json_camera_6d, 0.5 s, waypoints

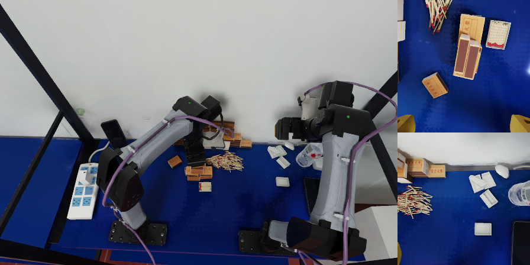R 307 -1 691, -1 8 100, 100 5 1, 93. L -12 72 776, 3 53 85, 15 84 -53, 66. Camera 881, 3 -56 -83
{"right": {"position": [0.307, -0.001, 0.691], "rotation": [0.045, -0.995, 0.084, 0.999, 0.045, 0.005], "gripper": 0.093}, "left": {"position": [-0.012, 0.072, 0.776], "rotation": [0.988, -0.141, 0.057, 0.149, 0.836, -0.528], "gripper": 0.066}}

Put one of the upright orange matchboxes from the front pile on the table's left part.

{"right": {"position": [0.307, -0.001, 0.691], "rotation": [0.045, -0.995, 0.084, 0.999, 0.045, 0.005], "gripper": 0.093}, "left": {"position": [0.001, 0.090, 0.795], "rotation": [0.999, 0.030, 0.016, -0.016, 0.821, -0.571], "gripper": 0.066}}
